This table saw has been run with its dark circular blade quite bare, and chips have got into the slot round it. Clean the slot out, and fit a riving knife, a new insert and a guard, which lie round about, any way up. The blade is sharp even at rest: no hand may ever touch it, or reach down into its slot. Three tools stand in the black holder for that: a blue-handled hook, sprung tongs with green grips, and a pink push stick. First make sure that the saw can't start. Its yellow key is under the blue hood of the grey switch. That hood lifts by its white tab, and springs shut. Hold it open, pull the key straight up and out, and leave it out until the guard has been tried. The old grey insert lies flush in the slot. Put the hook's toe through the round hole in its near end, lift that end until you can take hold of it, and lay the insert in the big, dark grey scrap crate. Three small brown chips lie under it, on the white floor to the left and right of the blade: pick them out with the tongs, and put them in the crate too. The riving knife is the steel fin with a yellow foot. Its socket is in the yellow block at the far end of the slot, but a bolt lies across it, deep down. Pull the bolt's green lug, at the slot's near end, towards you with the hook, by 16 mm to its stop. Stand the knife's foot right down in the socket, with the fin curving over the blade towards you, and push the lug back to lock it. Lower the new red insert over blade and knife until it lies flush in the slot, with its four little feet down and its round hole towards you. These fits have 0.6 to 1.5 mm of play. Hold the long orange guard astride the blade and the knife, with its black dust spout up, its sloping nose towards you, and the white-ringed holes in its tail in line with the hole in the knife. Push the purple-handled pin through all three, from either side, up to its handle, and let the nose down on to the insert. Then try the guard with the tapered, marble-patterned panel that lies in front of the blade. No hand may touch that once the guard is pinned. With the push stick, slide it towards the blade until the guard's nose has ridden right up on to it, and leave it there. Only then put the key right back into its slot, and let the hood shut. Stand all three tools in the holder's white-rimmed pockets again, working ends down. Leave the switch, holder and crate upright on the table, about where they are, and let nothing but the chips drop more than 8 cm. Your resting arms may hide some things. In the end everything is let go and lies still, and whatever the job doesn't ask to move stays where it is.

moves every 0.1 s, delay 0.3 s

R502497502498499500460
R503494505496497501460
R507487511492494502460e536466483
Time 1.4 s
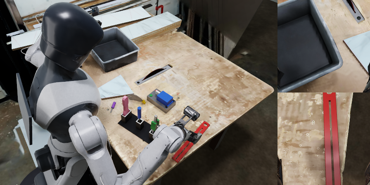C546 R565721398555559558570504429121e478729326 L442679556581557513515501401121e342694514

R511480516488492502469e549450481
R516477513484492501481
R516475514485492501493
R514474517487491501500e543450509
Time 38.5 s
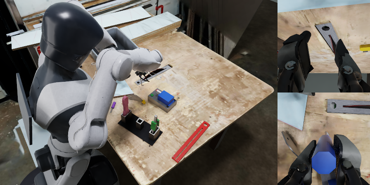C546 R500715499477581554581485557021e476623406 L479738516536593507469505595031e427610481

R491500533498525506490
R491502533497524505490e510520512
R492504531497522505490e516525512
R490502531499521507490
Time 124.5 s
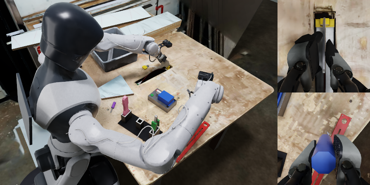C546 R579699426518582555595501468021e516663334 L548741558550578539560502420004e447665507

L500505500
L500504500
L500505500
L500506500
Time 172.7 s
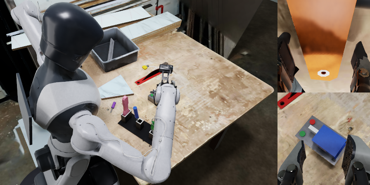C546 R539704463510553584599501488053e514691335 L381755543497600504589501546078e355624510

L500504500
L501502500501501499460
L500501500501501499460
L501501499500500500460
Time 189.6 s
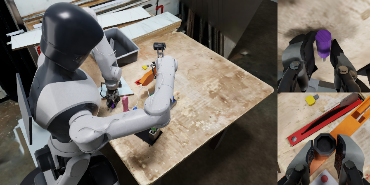C546 R531706512493557582600504506029e518664382 L458757463495599485596501472017e436621491

hold
L500493500
L500487500
L502476502
L503468504500499499490
L515474516500497495490
L523484526500496493490
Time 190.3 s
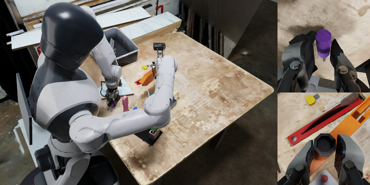C546 R531706512493557582600504507029e518664382 L458754464494599485596501472017e433619491

L532490541500495491490
L539491549500494489490
L542491554502493489490
L540491554504493490490
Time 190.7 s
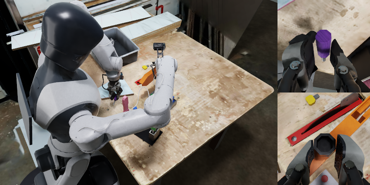C546 R531706512493557582600504507029e518664382 L465745472502599485597495475017e426614494

L540490555507494490490e495508517
L539489555508494491490e497509515
L539488555510495492490
L538488556513495493490
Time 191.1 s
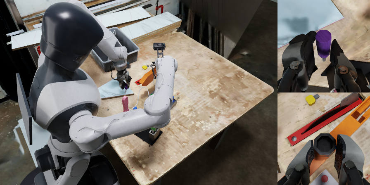C546 R531706512493557582600504507029e518664382 L481741494518598490597481483017e422616500

L537489556514495493490
L537489555513496493490
L538490555509496491490e508518513
L539491555506495489490e506522520
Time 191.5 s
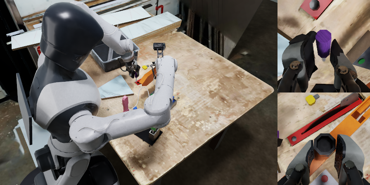C546 R531706512493557582600504507029e518664382 L498736517529595508595472486017e424619504

L539494555501494486490
L540496553497495484490
R499502505500502500490 L536498552493495483490
R497503511 L535499550492496483490
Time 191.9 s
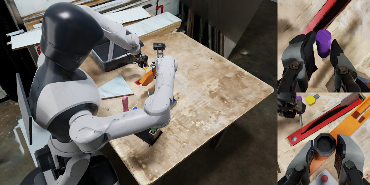C546 R531706512493557582600504507029e518664383 L514732540542588521591460488017e427627509

R491506525501504500490 L529502544492496485490
R489509536501507500490 L525504537493496487490e506546516
R482513546500507500490 L518514525495497491490
R480514552500508500490 L511524517497498494490
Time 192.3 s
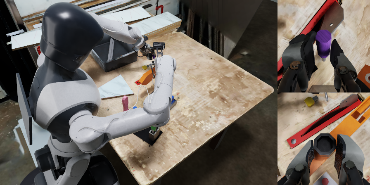C546 R531706516495557582600503503029e517665386 L529730560561578516579439497017e430641517

R480515547500507500490 L505533506
R482515539500506501490 L502535500
R490521523500504501490 L501526497
R494527511 L501516498
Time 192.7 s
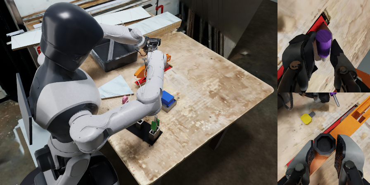C546 R526711533506556583600503491029e510668401 L536737570569571515571430504017e432657521

R499525503 L502505499
R500517501 L502501499
R500507500 L501499499
R500503500 L501499499
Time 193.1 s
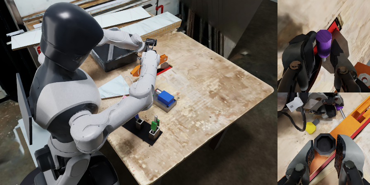C546 R523719542509556583599505486029e502673411 L536746570569571514571430504017e434665521

L501499498
L501499499
hold
hold
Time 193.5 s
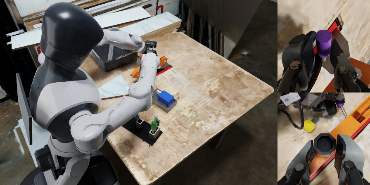C546 R523722542509556582599505486029e501675412 L536746570569571514571430504017e434665521

L501499499
L501499499
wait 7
R500506500 L500500500497498500490
R500512500 L500501500495495499490
R499514500 L500502501492492499490
R499512500 L499505499489491499490
R500512500 L501504500490490498490
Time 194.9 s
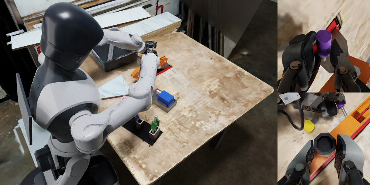C546 R523723542509556583599504486029e501676412 L536746570570571514570429508017e434665521

R500513499 L500503501491491498490
R500510499 L500502500494494499490
R500507500 L499502502496496500490
R500506500 L499502501497497500490
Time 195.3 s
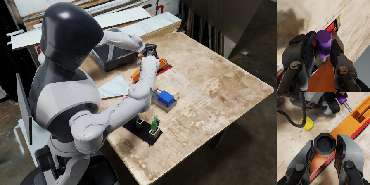C546 R523729542509556583599504486029e500678413 L537747569570571513566430529017e434667521

R500507500 L499502500497497500490
R500507500 L499502500497498500490
R500506500 L499502499497498500490
R499505500 L499502500498497500490e504498497
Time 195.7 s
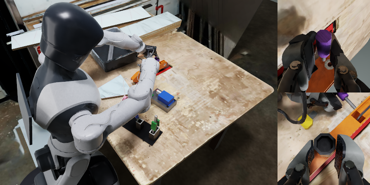C546 R523731542509556583599504486029e500680413 L537747570569571513564431535017e433668522

R499503500 L499502500497497499490e504498497
L499503500496497500490
L499502500497498500490
hold
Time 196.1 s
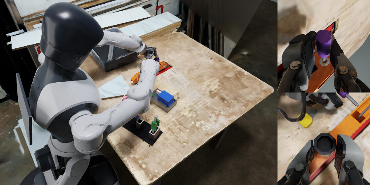C546 R523733542509556582599504486029e499681413 L537747570570571513561432541017e434667521

hold
hold
L501501499
L502501497
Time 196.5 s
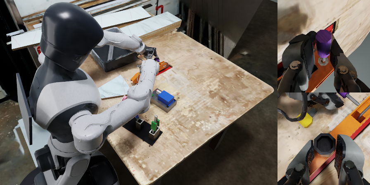C546 R523734542509556582599504486029e499681413 L537748570570571512560433544017e434667521

L502501496
L502500495499499500490
L504499494
L505498495
L505499495
L505499495
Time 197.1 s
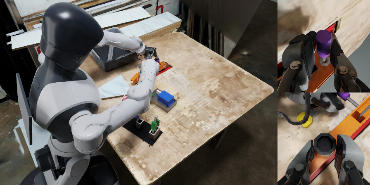C546 R523734542509556582599504486029e499681413 L537748568569571512560434545017e434667521

L504500494
L504500495
L503499496
L502499497
